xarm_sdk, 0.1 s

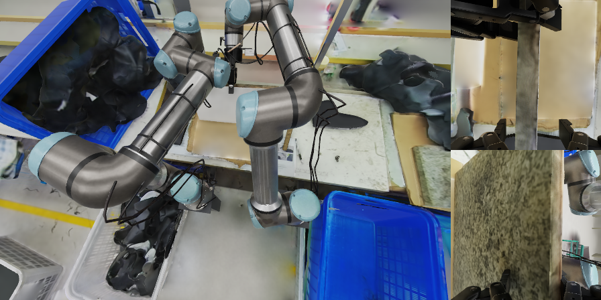R 438 100 272, -73 -3 -68, -68 -2 73, 57. L 434 223 275, -1 0 -100, -100 -3 1, 67. Camera -93 -3 981, 33 12 -94, 14 -99 -8
right.set_servo_cartesian([437.8, 100.0, 272.0, 132.9, -0.4, -88.3])
right.set_gripper_position(551)
left.set_servo_cartesian([433.6, 222.9, 275.4, 179.3, 0.1, -88.1])
left.set_gripper_position(650)

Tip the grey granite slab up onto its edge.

right.set_servo_cartesian([433.7, 95.4, 271.2, 134.8, -0.2, -88.8])
right.set_gripper_position(745)
left.set_servo_cartesian([429.9, 221.2, 280.2, 179.8, 0.2, -89.1])
left.set_gripper_position(314)
